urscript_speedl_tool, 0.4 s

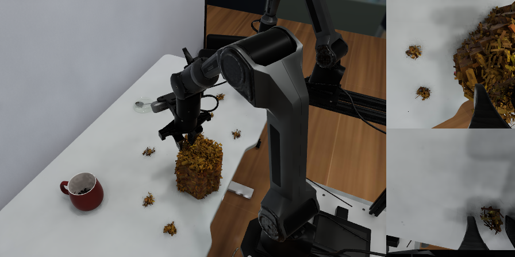R 272 765 971, 10 99 -11, 23 8 97, 40. L -22 593 541, -3 100 4, 86 1 52, 29. Camera 780, 0 71 71, 100 0 0

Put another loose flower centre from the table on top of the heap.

speedl(in_tool([0.003, 0.000, -0.008, 0.00, 0.02, -0.02]), a=5) # right
rq_move(248) # right
speedl(in_tool([-0.003, 0.000, 0.037, 0.00, -0.07, -0.02]), a=5) # left
rq_move(246) # left
